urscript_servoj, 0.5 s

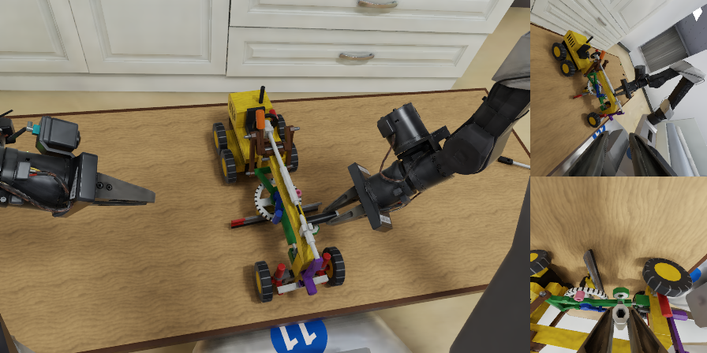R joints 30 117 -42 -26 27 113, 272 -65 393, 3 70 -72, -99 -10 -13, 15. L joints 13 93 -53 52 -65 48, 236 224 562, 0 -88 -47, -37 -43 82, 25. Camera -39 181 992, 54 -20 -81, -19 -97 12
servoj([0.5181, 2.0438, -0.7358, -0.4568, 0.4735, 1.9690]) # right
rq_move(215) # right
servoj([0.2281, 1.6290, -0.9214, 0.9002, -1.1303, 0.8370]) # left
rq_move(186) # left

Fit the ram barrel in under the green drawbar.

servoj([0.5102, 2.0682, -0.7134, -0.5157, 0.4935, 1.9625]) # right
rq_move(255) # right
